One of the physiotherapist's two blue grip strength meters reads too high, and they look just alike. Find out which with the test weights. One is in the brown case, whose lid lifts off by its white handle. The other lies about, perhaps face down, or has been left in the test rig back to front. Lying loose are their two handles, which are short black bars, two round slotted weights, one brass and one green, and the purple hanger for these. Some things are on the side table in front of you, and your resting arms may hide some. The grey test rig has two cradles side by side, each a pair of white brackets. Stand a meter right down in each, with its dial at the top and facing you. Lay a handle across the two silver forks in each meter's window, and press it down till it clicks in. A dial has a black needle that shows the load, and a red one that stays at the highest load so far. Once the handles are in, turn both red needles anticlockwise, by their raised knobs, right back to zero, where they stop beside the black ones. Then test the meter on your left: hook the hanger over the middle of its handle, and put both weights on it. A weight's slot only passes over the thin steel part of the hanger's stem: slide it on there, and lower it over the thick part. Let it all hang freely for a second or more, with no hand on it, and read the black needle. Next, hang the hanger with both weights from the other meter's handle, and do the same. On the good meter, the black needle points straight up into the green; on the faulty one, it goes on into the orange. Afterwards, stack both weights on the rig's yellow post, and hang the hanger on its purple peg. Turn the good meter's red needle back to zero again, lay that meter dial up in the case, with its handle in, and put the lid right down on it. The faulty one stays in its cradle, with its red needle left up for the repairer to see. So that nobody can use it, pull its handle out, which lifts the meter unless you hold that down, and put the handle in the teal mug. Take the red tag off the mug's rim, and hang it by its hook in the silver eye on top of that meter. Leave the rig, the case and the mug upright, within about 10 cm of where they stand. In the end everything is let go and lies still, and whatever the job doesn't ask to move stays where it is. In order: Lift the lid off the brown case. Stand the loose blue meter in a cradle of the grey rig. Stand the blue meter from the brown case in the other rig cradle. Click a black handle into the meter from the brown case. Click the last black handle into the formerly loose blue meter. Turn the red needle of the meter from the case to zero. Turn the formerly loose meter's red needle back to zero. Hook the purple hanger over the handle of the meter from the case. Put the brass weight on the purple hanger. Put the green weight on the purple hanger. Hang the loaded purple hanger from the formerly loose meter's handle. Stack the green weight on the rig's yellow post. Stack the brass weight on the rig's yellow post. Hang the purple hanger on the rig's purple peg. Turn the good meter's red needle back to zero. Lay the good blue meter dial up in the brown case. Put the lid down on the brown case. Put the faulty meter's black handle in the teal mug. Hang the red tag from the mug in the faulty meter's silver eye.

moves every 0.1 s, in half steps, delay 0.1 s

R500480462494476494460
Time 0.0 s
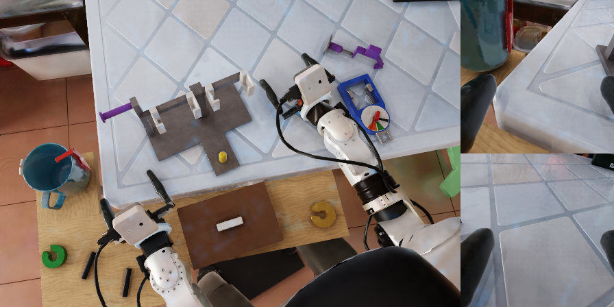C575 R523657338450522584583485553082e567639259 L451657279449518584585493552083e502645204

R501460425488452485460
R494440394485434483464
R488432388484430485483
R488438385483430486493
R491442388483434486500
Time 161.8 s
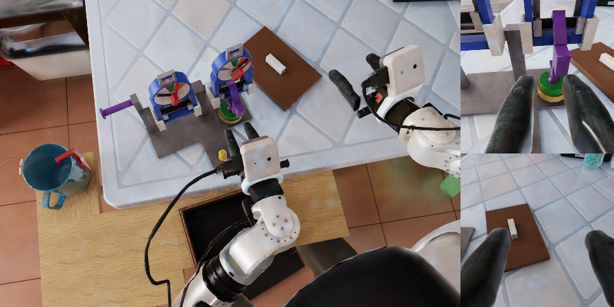C575 R544632324457536583589502545056e588582277 L498638300468523592595504532021e484640227

R390540430506490494500 L410462452508492498500
R398544433505492489500 L407464453508492498500
R404550434503492488500 L409462454509492496500
R409548454498492489500 L404462453509490496500
R415544477496492491500 L405460456511490498500
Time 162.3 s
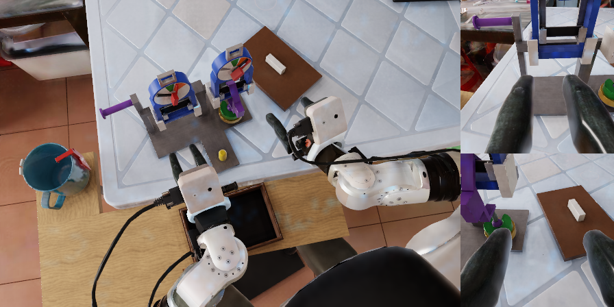C575 R519642310453537580587505549055e586615277 L477633289461519590592504539021e470636214

R418542495494492491500 L400460455510488499500
R418544502491492492500 L400460455513488499500e460432422
R448528503494496494500 L435468473510492499500e473450450
R480514502 L469478490508498498500
L492490502505500496500
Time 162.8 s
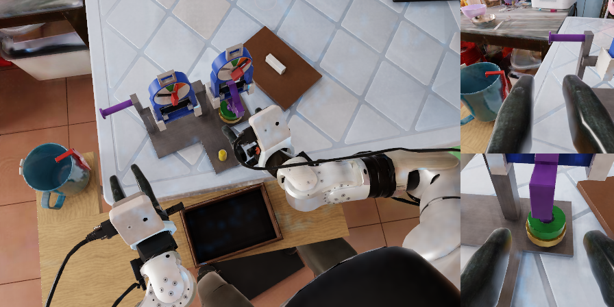C575 R503650309451542576585502553055e571627280 L459627280455515588589502545021e462625199

R495494497 L491496499
R495492497 L492500497
R495490497 L492498497
R495492497 L494500498
R496492500 L496500500
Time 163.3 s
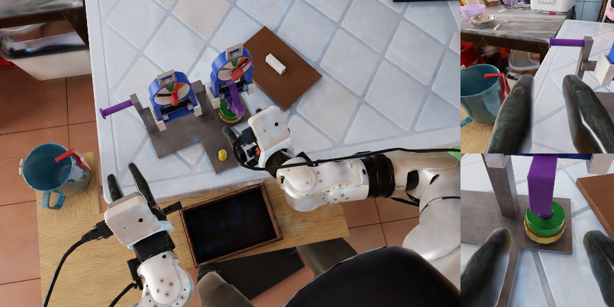C575 R503651308451543576585502553055e571627280 L458626280455514588589500545021e462625199

R497494501
R497494501
hold
hold
hold
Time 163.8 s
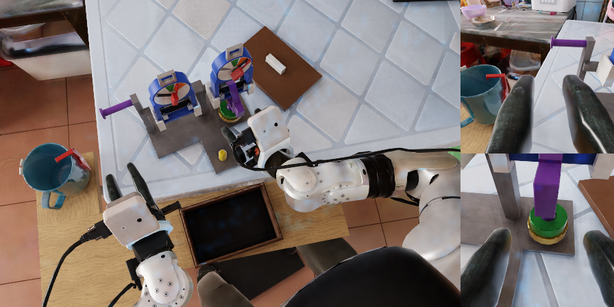C575 R503650308451542576584502554055e571627280 L458626280455514588589501546021e462625199

hold
hold
hold
hold
hold
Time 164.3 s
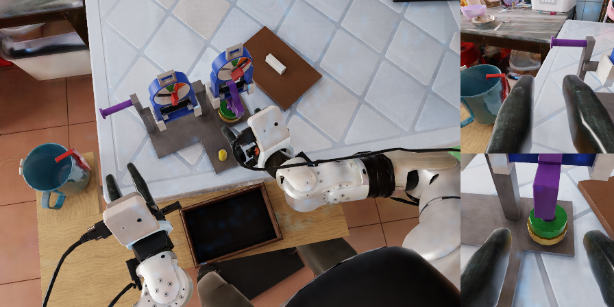C575 R503650308451542576584502554055e571627280 L458626280455514588589501546021e462625199

hold
hold
hold
hold
hold
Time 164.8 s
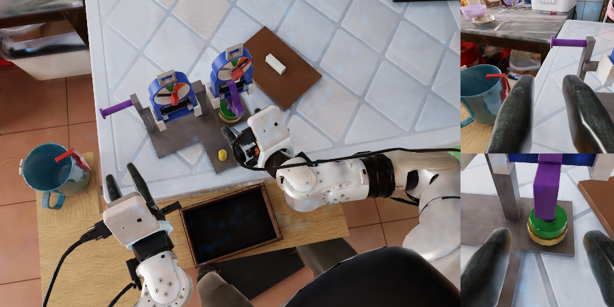C575 R503650308451542576584502554055e570627280 L458626280455514588589501546021e462625199

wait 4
R496508514503500502500
R489516529509500501500
R482520543509500501500
R480522546
R485520535
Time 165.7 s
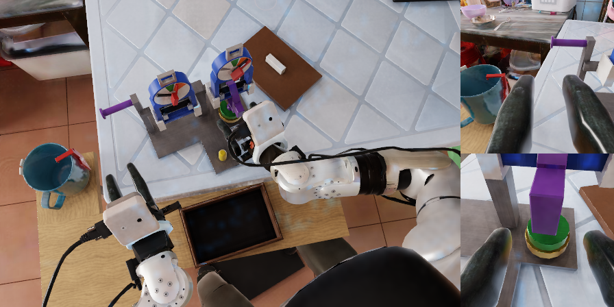C575 R500652313450539577584501554055e569627281 L458626280455514588589501546021e462625199

R492516528
R495510518
R497504512
R500502507500502500460
R501500506500502500460
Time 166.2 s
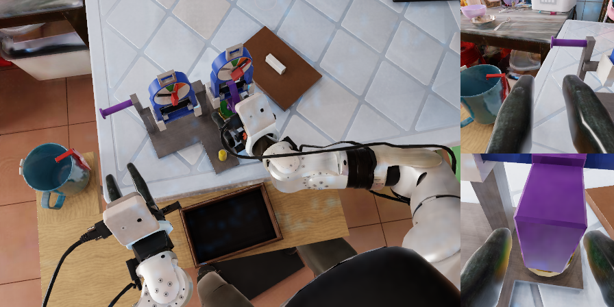C575 R498654317450539577584501554048e566628281 L458626280455514588589501546021e462625199

R501500503500502500460
R501500503500500500460
R501500503500500500460
R501500503500500500460
R502482504
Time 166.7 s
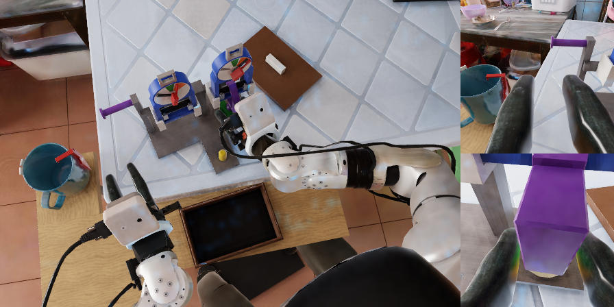C575 R498654317450539577584501554040e566628281 L458626280455514588589501546021e462625199

R503466502
R501462498
R498468496
R499480497
R500486500
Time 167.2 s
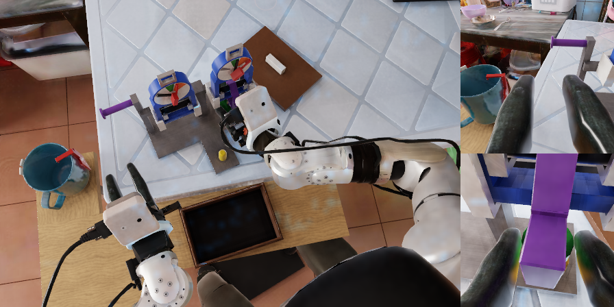C575 R498649317450540577584501554040e566626283 L458626280455514588589501546021e462625199

R500492493
R500494486
R506496483
R511500483
R510500480
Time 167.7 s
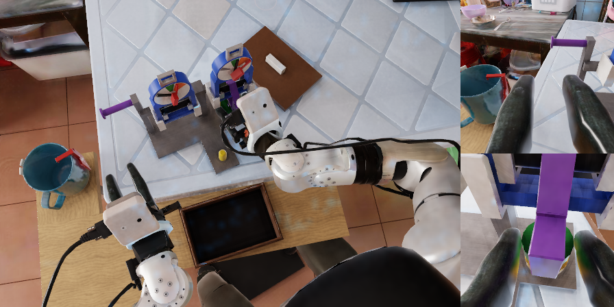C575 R499648315450540577584501554040e567626283 L458626280455514588589501546021e462625199

R507498478
R509498468
R513498461
R508498469
R502496485
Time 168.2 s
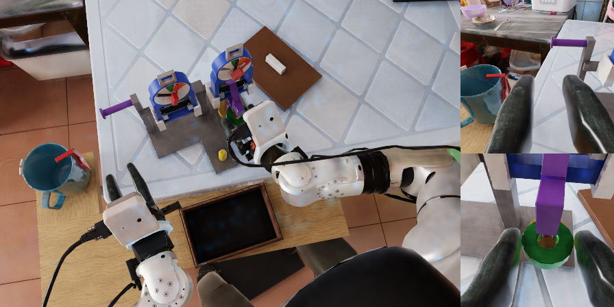C575 R501648310451540577584501554040e569627281 L458626280455514588589501546021e462625199

R502498494
R500500496
R500500496
R500500496
R500500496
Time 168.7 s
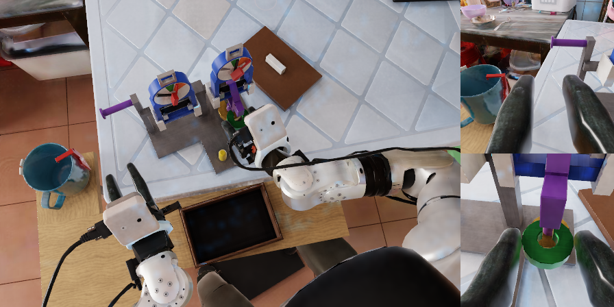C575 R501648309450539577584501554040e569627281 L458626280455514588589501546021e462625199

hold
hold
hold
hold
hold
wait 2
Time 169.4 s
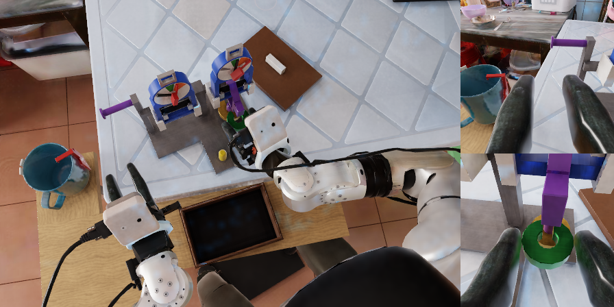C575 R501648309450539577584501554040e570627281 L458626280455514588589501546021e462625199

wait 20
R487502473500478500490
R472504444500454500490
R460504422500436500490
R458506417500432500490
R471504441500454500490
R487500473500478500490
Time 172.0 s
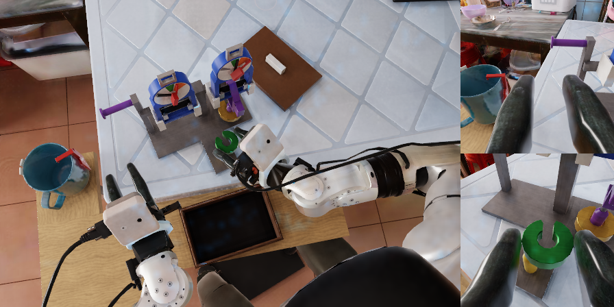C575 R496649297427539556561501579040e573624282 L458626280455514588589501546021e462625199

R495498492500494500490
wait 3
R498504499500500500490
R500506500496502502490
R500516500
R501524503
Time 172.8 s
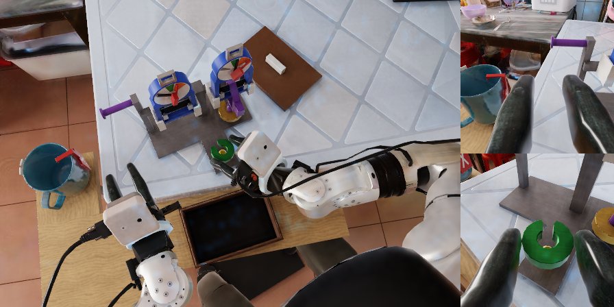C575 R494649295424539551556502583040e573624282 L458626280455514588589501546021e462625199

R499536502
R500546500
R501540498
R501534498
R500518500
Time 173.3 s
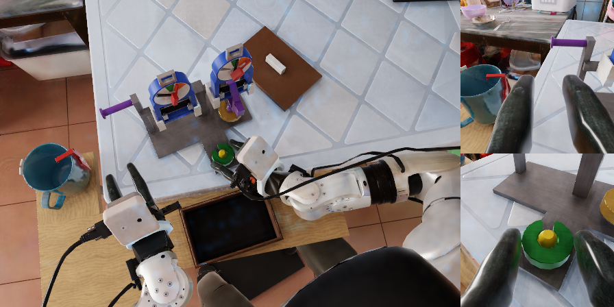C575 R494657295424539552557503582040e573627279 L458626280455514588589501546021e462625199

R500512500
R501506498
R501506498
R501506498
R501506498
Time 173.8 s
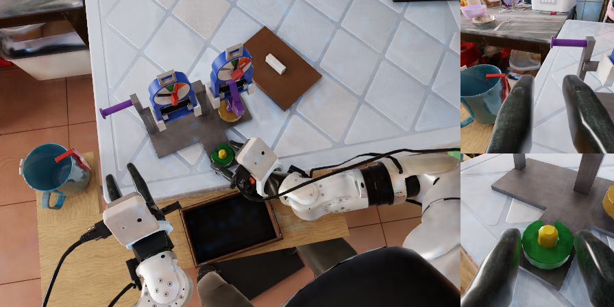C575 R494658295424539552557503582040e572627279 L458626280455514588589501546021e462625199

R501506498
R502506497
R502506497
R502504497
R501504498
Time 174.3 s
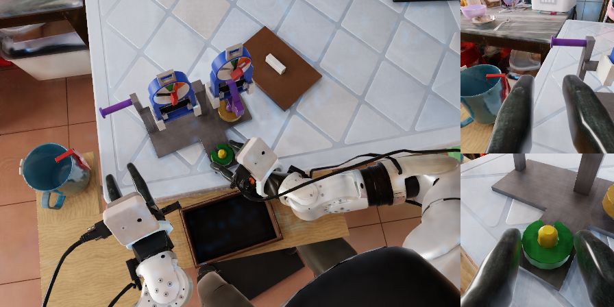C575 R494658295424538552557503582040e572627279 L458626280455514588589501546021e462625199

R501504498
R503504499
R503504499
R501504498
R501504498499500497514
R503504499499500497513
R501504498499500497511
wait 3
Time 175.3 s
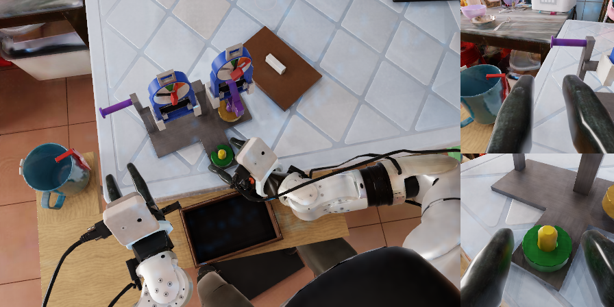C575 R494658295424538552558503582051e573627279 L458626280455514588589501546021e462625199

hold
R517482487
R535460475
R548456492501502503500
R546454520504506509500
R541462547508512514508
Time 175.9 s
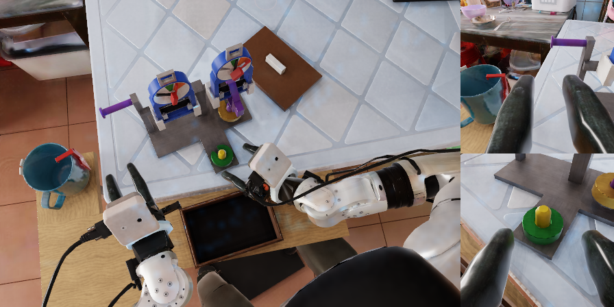C575 R501656292426542552557501582051e577624278 L458626280455514588589501546021e462625199

R533466556510514518508
R507488578518526523505
R488510604528538527500
R486508581525530521500
R498494548518516509500
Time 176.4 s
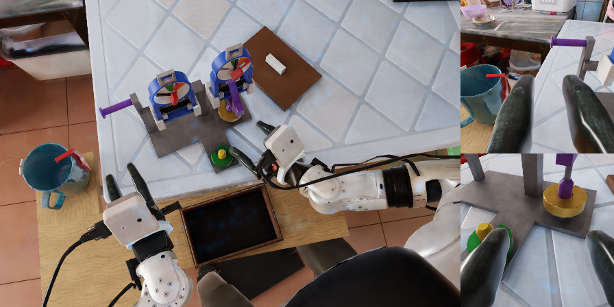C575 R504657304431531566570503572059e579625276 L458626280455514588589501546021e462625199

R504480524511504505500
R498478515507502507500
R498478515507502507500
R498478515507502507500
R496484510504502505500
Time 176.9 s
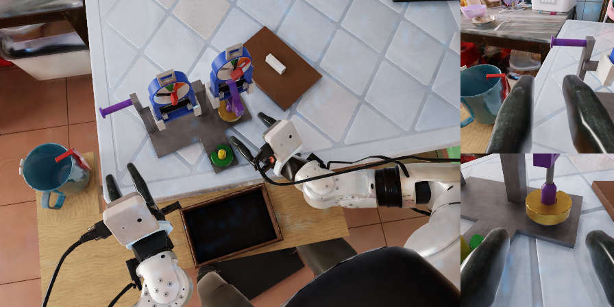C575 R505657308433526570573501569059e577627275 L458626280455514588589501546021e462625199

R498490506
R501494503
hold
hold
hold
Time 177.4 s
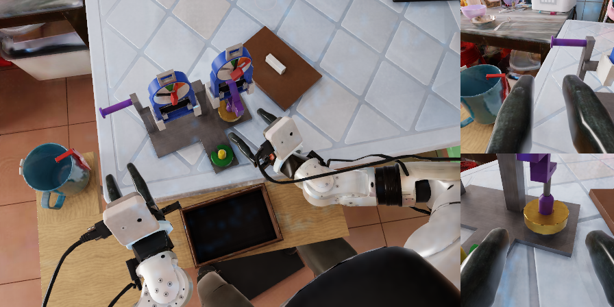C575 R505656309433524570573501569059e577627276 L458626280455514588589501546021e462625199

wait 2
R488504516498500499500
R475508529496502495500
R467516541496502495500
R468524539496502495500
R479522534
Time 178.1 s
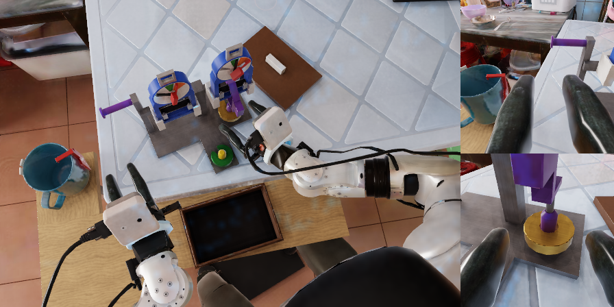C575 R500656314434525571573501568059e573628278 L458626280455514588589501546021e462625199

R487516525
R493510515
R495506508
R497504505498500499460
R496502502498500499460
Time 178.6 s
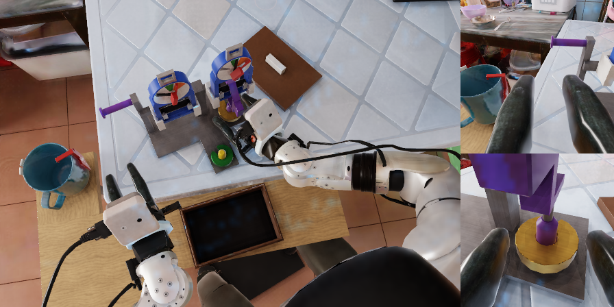C575 R497658318434526571574501568052e569629279 L458626280455514588589501546021e462625199

R499502502500500500460
R499502502500500500460
R499502502500500500460
R499484502
R499466502
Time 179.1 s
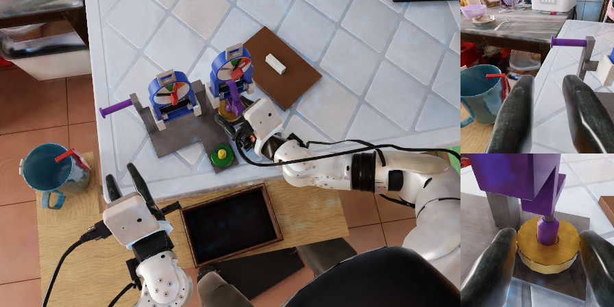C575 R497658318434526571573501568046e569628279 L458626280455514588589501546021e462625199

R500454500
R498448499
R497454498
R495462497
R496474500
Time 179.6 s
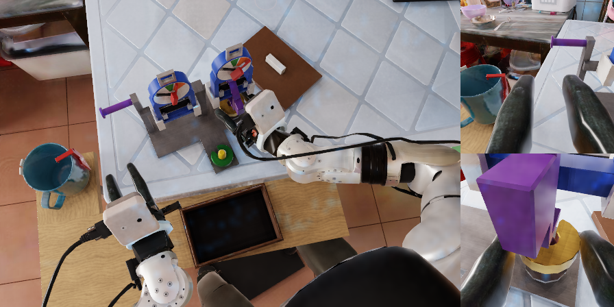C575 R497651318434528570573500568046e571625282 L458626280455514588589501546021e462625199

R498480503
R499486494
R500488488
R504490486
R510494488
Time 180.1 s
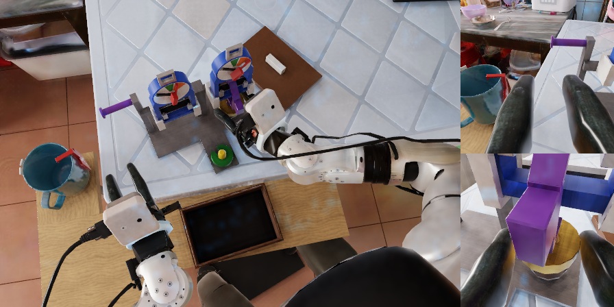C575 R497649316435527570574501568046e572624282 L458626280455514588589501546021e462625199

R510496485
R506494480
R506492468
R511492460
R508492469
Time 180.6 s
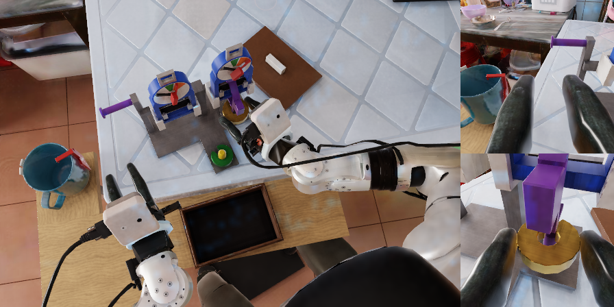C575 R500649312435528571574501568046e574625281 L458626280455514588589501546021e462625199

R502490485
R498492496
R499494497
R499494497
R499494497
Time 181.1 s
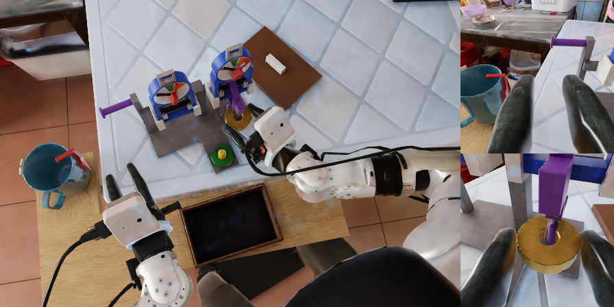C575 R501648310435527571574501568046e575625280 L458626280455514588589501546021e462625199

R499496497
hold
hold
hold
hold
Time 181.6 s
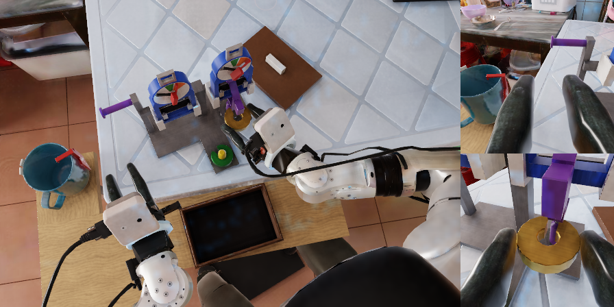C575 R500648309434526571573501568046e575625280 L458626280455514588589501546021e462625199

hold
hold
hold
hold
hold
hold
